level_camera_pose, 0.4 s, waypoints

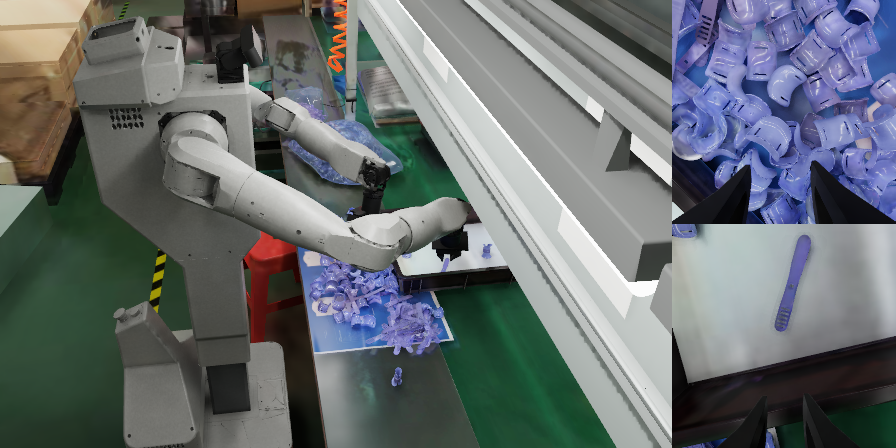R 326 1182 1551, 3 95 31, 100 0 -8, 22. L 90 1188 1649, -15 96 -25, -84 1 54, 37. Camera 1304, 0 56 83, 100 0 0
R581795638503595531600500492022 L523797662485596475416501554037

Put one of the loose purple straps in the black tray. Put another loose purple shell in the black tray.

R577805613493592537598500519022 L490806647481598490450499587036
